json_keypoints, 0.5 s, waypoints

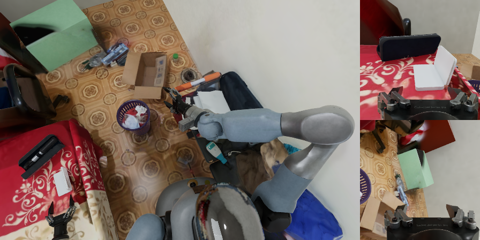R 541 96 434, 76 53 -38, 48 -6 87, 77. L 162 670 228, 93 19 -31, 20 -98 0, 87. Camera 116 87 1230, 34 -5 -94, -16 -99 0
{"right": {"points": [450.6, 32.0, 479.6, 518.1, 99.1, 391.8, 564.8, 93.0, 476.7]}, "left": {"points": [50.3, 647.2, 264.2, 173.0, 617.4, 227.6, 151.5, 722.6, 227.5]}}

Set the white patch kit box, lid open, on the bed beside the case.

{"right": {"points": [450.7, 31.8, 479.4, 517.8, 99.0, 391.1, 565.2, 92.8, 477.2]}, "left": {"points": [32.1, 643.6, 334.6, 154.7, 613.9, 297.7, 133.1, 719.4, 297.7]}}
